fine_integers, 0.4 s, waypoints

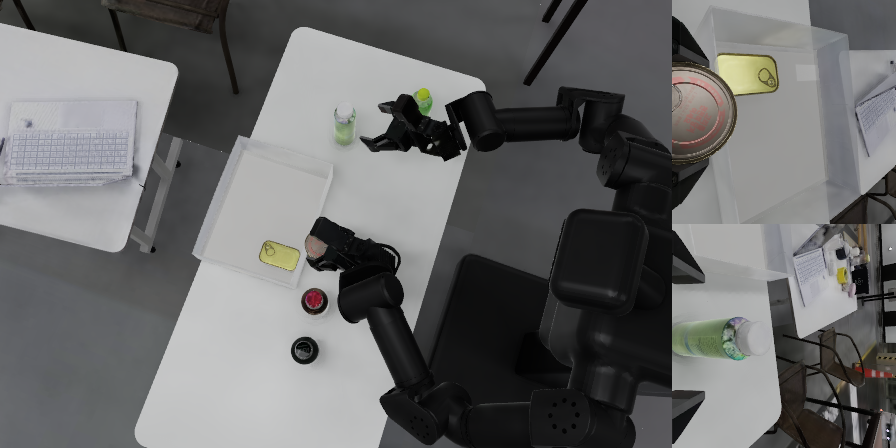R 531 -309 170, 86 -14 -50, -16 -99 -1, 88. L 553 9 122, 66 -8 -75, -13 -99 0, 75. Camera 410 282 1540, 8 -23 -97, -94 -33 0
53079,-30864,16978,26471,-2185,15337,8822,55336,904,12223,28915,-1864,11024,7539

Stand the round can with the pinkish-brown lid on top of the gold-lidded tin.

53079,-30863,16977,26462,-2186,15337,8808,61497,3549,12157,29557,1022,11276,3430
